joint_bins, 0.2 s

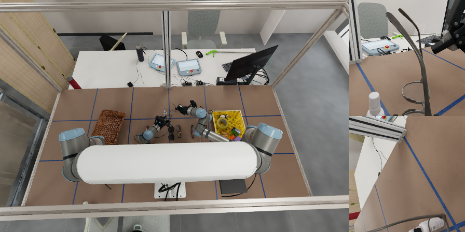R joints 40 -57 79 -23 99 115, 612 -85 181, 49 62 -61, -38 -48 -79, 1. L joints -23 -130 -66 -170 -65 -36, 555 4 112, 72 -55 -42, -59 -81 6, 49. Camera -163 -16 1585, 45 -3 -89, -4 -100 1

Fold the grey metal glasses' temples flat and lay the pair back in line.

130 142 106 155 127 128 0 128 128 128 128 128 128 26
